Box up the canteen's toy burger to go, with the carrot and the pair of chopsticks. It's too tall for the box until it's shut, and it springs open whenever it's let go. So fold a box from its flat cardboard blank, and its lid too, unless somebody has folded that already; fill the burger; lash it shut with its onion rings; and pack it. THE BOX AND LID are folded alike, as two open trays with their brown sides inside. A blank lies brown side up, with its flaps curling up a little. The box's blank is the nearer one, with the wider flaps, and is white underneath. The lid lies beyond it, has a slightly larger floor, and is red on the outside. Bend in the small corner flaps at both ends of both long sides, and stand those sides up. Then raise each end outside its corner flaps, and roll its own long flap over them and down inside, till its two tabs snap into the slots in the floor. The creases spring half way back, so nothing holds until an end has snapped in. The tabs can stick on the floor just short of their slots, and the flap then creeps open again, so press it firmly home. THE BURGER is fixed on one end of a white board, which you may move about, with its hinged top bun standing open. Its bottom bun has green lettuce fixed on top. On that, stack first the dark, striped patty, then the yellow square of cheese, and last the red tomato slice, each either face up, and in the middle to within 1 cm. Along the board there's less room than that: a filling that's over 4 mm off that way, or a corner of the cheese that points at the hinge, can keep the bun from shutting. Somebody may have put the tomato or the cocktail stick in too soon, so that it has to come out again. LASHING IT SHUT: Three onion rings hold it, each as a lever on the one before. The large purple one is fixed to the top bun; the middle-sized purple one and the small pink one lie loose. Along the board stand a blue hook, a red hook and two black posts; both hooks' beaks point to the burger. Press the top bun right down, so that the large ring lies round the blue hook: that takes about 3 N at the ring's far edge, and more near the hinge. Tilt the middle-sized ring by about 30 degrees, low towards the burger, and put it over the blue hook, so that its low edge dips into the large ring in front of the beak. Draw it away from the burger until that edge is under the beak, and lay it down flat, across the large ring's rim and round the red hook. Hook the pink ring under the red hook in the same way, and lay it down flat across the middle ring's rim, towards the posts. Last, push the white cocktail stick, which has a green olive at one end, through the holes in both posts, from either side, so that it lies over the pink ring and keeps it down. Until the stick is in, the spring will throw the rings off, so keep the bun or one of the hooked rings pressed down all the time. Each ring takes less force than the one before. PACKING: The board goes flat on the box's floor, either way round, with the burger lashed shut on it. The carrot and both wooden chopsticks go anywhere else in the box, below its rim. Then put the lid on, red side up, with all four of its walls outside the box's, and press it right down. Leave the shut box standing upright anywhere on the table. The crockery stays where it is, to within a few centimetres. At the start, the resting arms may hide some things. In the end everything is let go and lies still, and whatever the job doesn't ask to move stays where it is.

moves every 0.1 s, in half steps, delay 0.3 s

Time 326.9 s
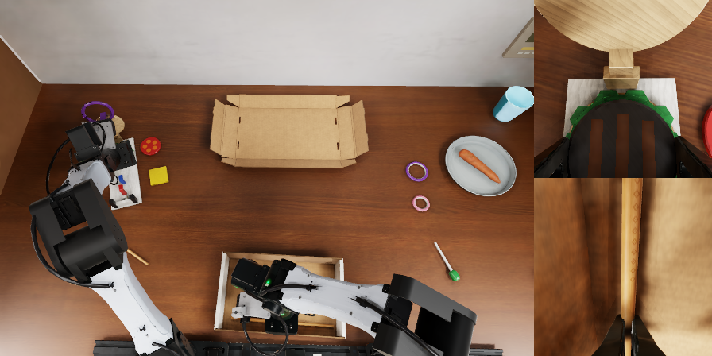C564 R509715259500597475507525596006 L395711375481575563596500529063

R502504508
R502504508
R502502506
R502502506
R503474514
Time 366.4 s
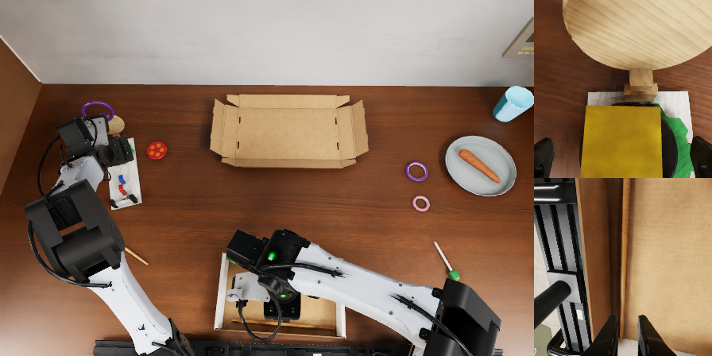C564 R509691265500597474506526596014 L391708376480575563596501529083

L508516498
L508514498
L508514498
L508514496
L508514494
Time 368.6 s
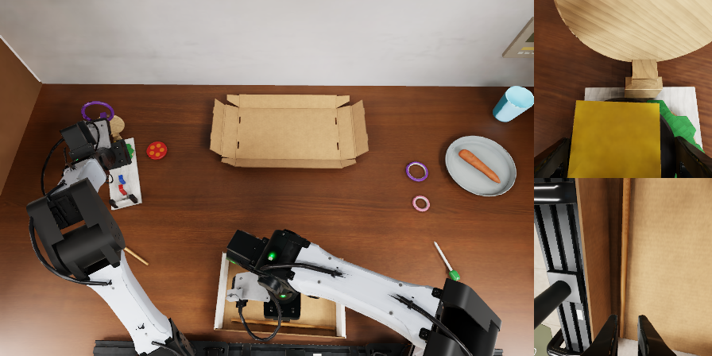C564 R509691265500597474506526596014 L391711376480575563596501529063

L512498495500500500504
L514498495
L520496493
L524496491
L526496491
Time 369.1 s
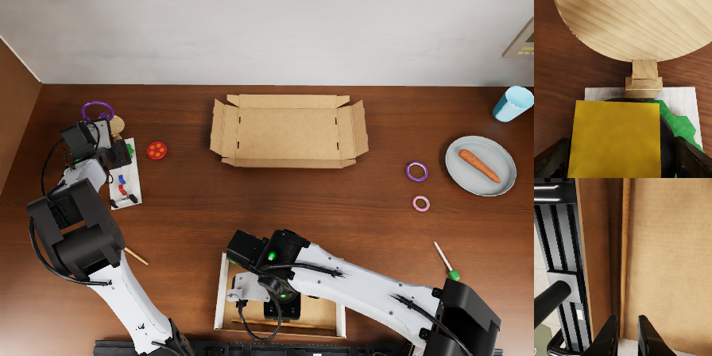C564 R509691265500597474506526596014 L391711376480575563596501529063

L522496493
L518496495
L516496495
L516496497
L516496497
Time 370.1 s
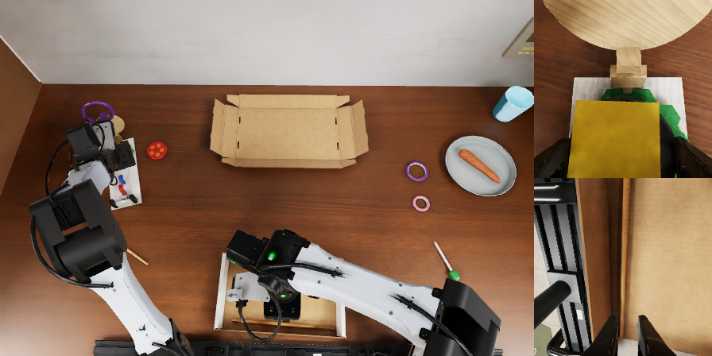C564 R509691265500597474506526596014 L394711375480575563595501530063

L500496500
L500496500
L500496502
L500496502
L500496502
L500496502
L498496502
L502496502
L504496504
L504496504502500500519
L502496504502500500519
L500496502502500500511
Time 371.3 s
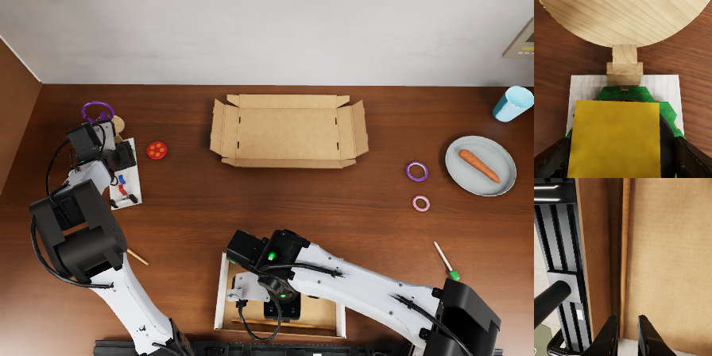C564 R509691265500597474506526596014 L394711374480575563596501530063

L494492504
L492492504
L492492504
L494474500
L496456498
L496440496
L494430498
L500428494
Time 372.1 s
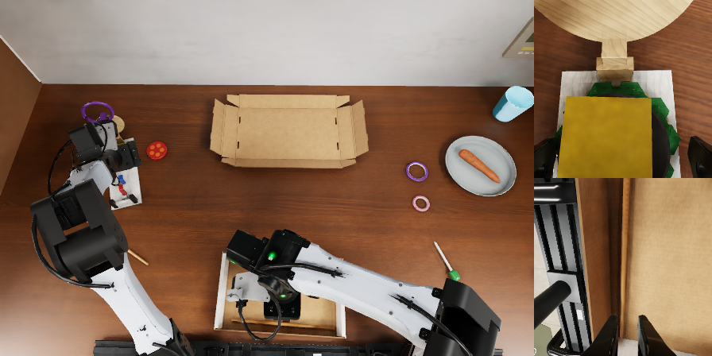C564 R509691265500597474506526596014 L396711374481577561596500529081

L504426492
L522446491
L540470492
L566504490500498500496
L574522490
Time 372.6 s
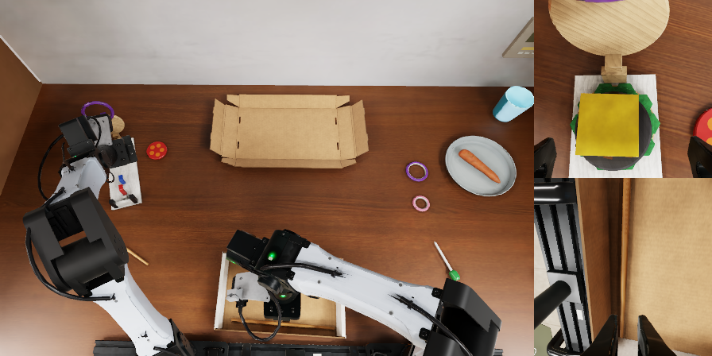C564 R509691265500597474506526596014 L398698371481575563596500528081

L565522488498494502500
L538510492500492502500
L526502495502490504500
L520498497502490504500
L524500497500492504500
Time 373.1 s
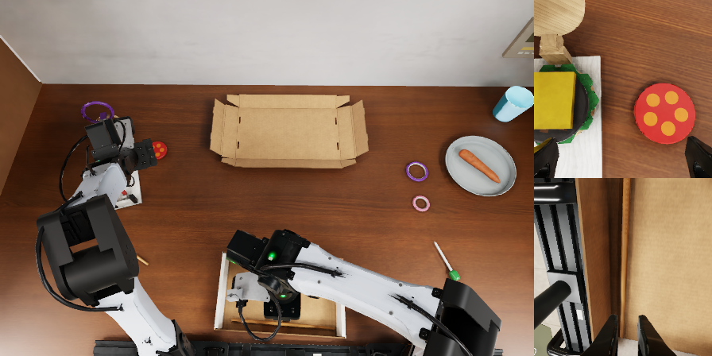C564 R509691265500597474506526596014 L414702369485576563597499525078

L520502497502492504500
L514500497502492504500
L508500498502492504500
L506498500502494504500
L506496500502494504500
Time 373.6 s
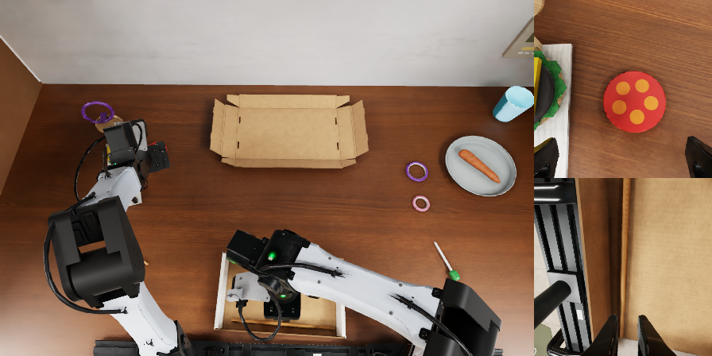C564 R509691265500597474506526596014 L420703368484576563597500526078

L508496500502494504500
L506496500502494504500
L500496500502494504500
L494494500502494504500
L492492502502494504500
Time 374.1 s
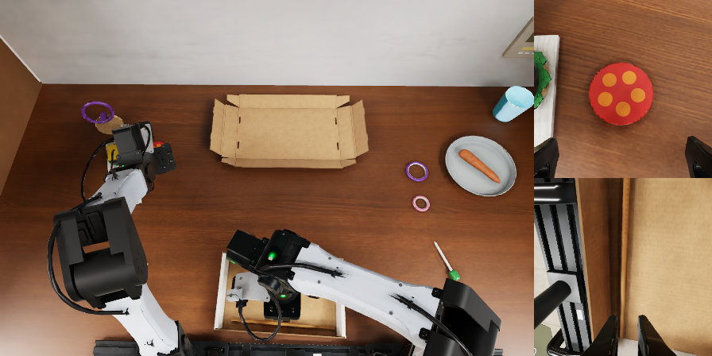C564 R509691265500597474506526596014 L424704368483576563597500526078

L492492502502494502500
L492492502502494502500
L492492502502494504500
L494492502502496504500
L496494502
hold
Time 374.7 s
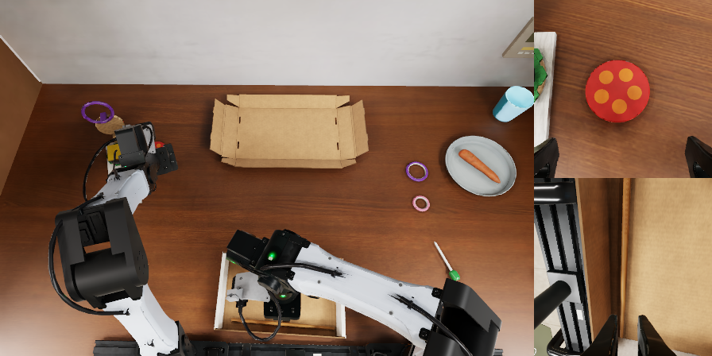C564 R509691265500597474506526596014 L424704368482576563596500527078

hold
hold
hold
hold
L493518522
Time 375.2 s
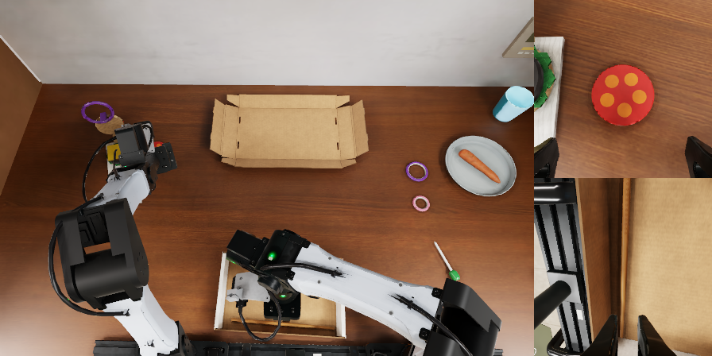C564 R509691265500597474506526596014 L423703368480575563596501529078

L488530541
L488534543
L488546543
L488546539
L488542541
L490538535
L490534531
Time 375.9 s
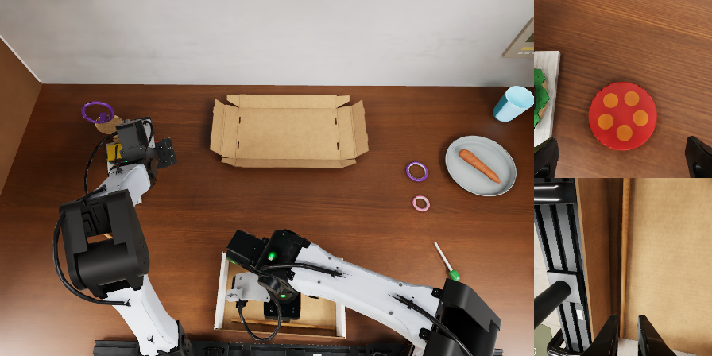C564 R509691265500597474506526596014 L421706373480574564596501529077

L491536523
L495538516
L497542510
L496544508
L496544508
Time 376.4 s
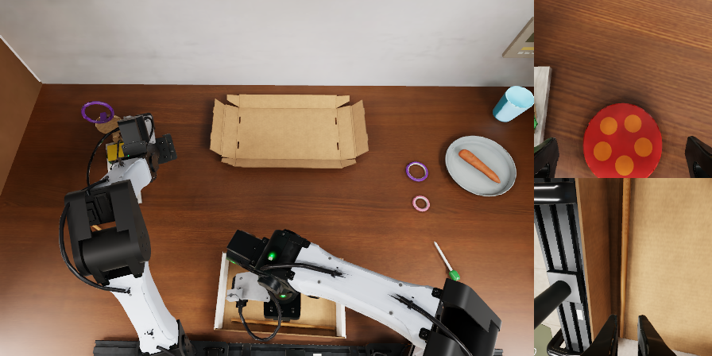C564 R509691265500597474506526596014 L420709378480574564596501529077

L498542504494500498500
L498538504494500498500
L498532504
L498530504
L498530504
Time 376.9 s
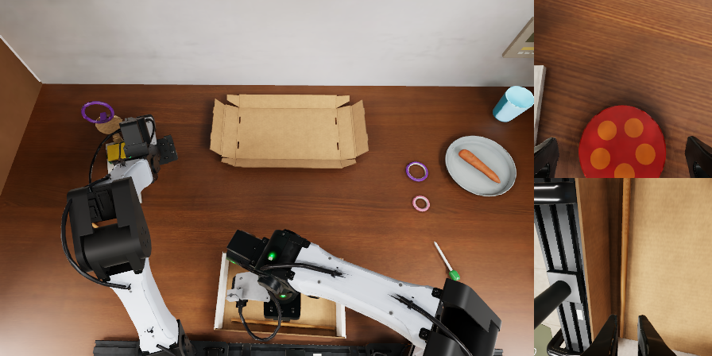C564 R509691265500597474506526596014 L420711379480574564596501529077

L498530504
L498524504
L498512504
L498504504
L498504500
L500504498
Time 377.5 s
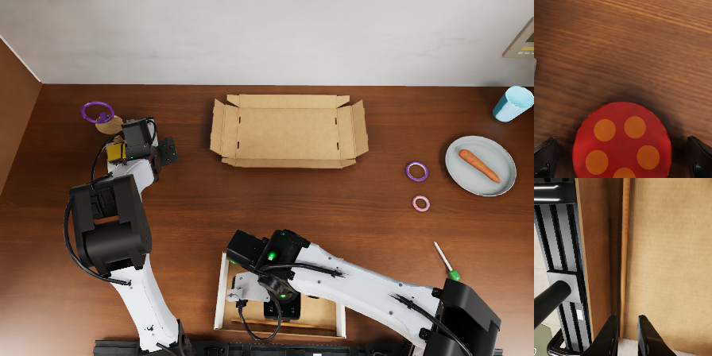C564 R509691265500597474506526596014 L420715379480575563596501529077

L500504498
L500504498
L500504498
L500504498
L500504498
L500504498
L500504498
L500504498500500500494
L500504498500500500494
L500504498498500500488
L500504496498500500488
L500504496498500500488
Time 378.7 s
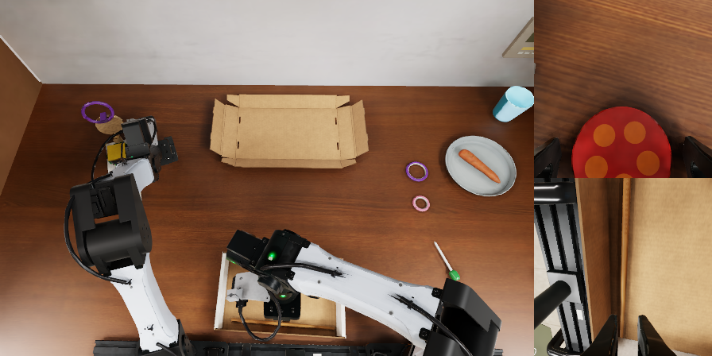C564 R509691265500597474506526596014 L420714380480575563596501529073

L498504496498500500488
L498504496498500500488
L498502496498500500488
L498504496498500500494
L498504496498500500494
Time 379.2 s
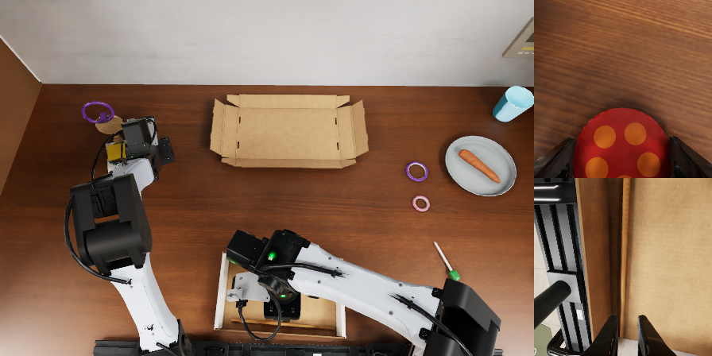C564 R509691265500597474506526596014 L420714380480575564596501529057

L502466492498500500494
L503428486498500500504
L497400484
L492378492510500501500
L470376504518500503500
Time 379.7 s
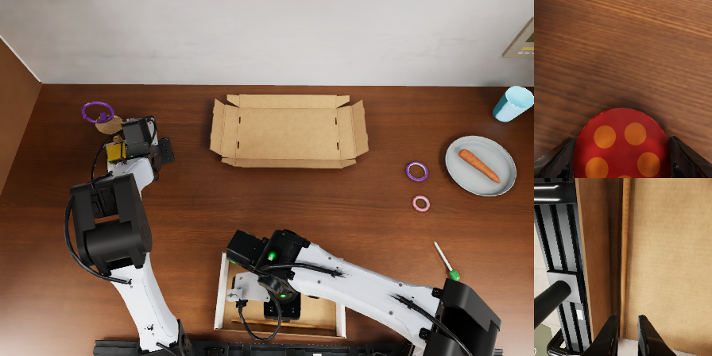C564 R509691265500597474506526596014 L420714378481578560596501529057

L448382505522500505500
L424406500522500505500
L422426496520504505500
L432438498518506503500
L456438505518508503500
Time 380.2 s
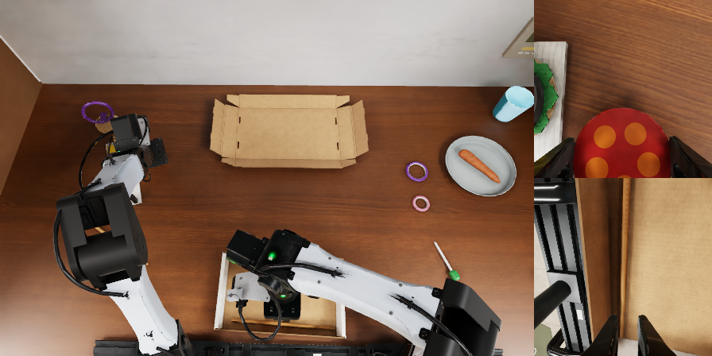C564 R509691265500597474506526596014 L416708372481580556595502530057

L467442510518510505500
L473446512518510505500
L469448512516508505500
L471454510514506503500
L475456511514506503500
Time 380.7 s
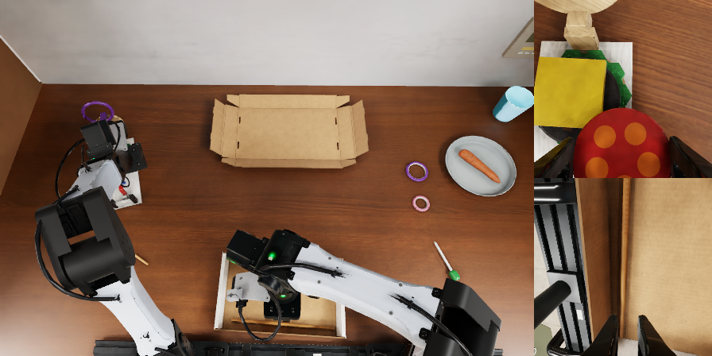C564 R509691265500597474506526596014 L405707369480580557595501531057

L479456513514506503500
L479458515514506503500
L477460515514506503500
L475462515514504503500
L481462517514504503500
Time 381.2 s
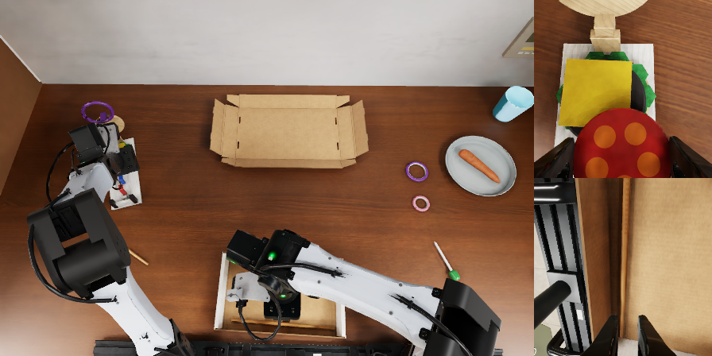C564 R509691265500597474506526596014 L400706367480579558595501531057

L487464519514504503500
L491464521512506503500
L491466519512504501500
L491466519512504501500
L491466519512504501500
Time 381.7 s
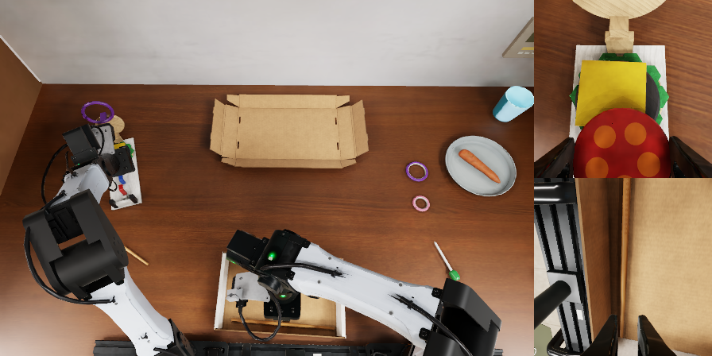C564 R509691265500597474506526596014 L398706367480579559595501531057

L493470516510504503500
L497476510508502502500
L500484506
L498486504
L498486502
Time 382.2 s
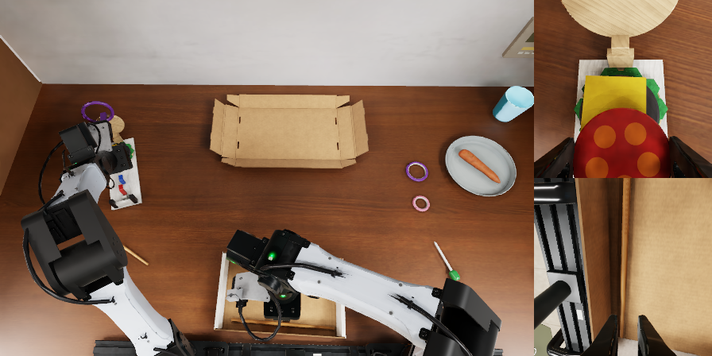C564 R509691265500597474506526596014 L397704369481576562596500529057

L498488502
L498488502
L498488500
L498488500
L498488500
L498490500
L500490500
L500492500
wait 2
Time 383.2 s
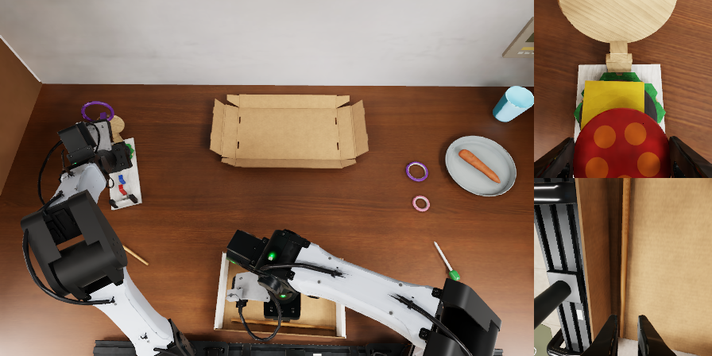C564 R509691265500597474506526596014 L397702369481575563596500529057

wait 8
L495510512
L491516525
L490520531
L492540527494500498500
L499560518490500497500
